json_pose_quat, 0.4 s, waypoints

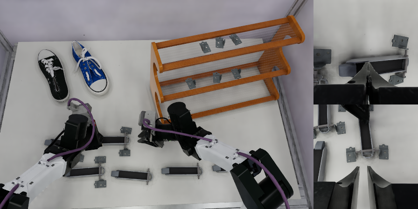R 299 13 83, 11 91 -40, 99 -14 -4, 16. L 324 159 34, 62 -29 -73, -1 -93 36, 0. Camera 7 2 1003, 41 -5 -91, -4 -100 4
{"right": {"position": [0.299, 0.013, 0.083], "rotation": [0.372, -0.639, -0.540, -0.401], "gripper": 0.016}, "left": {"position": [0.324, 0.159, 0.034], "rotation": [0.176, 0.928, 0.055, 0.323], "gripper": 0.000}}

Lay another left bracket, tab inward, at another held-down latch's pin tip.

{"right": {"position": [0.323, -0.019, 0.132], "rotation": [0.330, -0.707, -0.481, -0.401], "gripper": 0.017}, "left": {"position": [0.340, 0.150, 0.056], "rotation": [0.200, 0.909, 0.051, 0.362]}}
